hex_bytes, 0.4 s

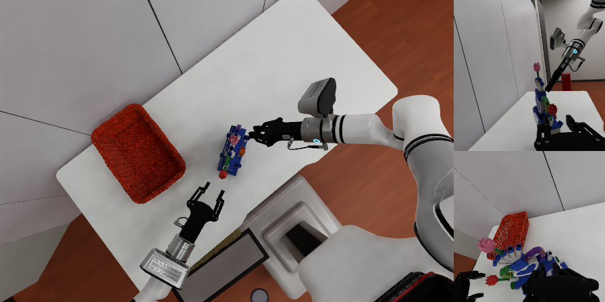R 76 590 106, -73 67 10, 52 47 71, 18. L -36 592 -49, 49 11 86, 86 10 -50, 36. Camera 825, 0 100 9, 100 0 0

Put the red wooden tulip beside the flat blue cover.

7A381E80D82D856BA9B8080080080080080080063A
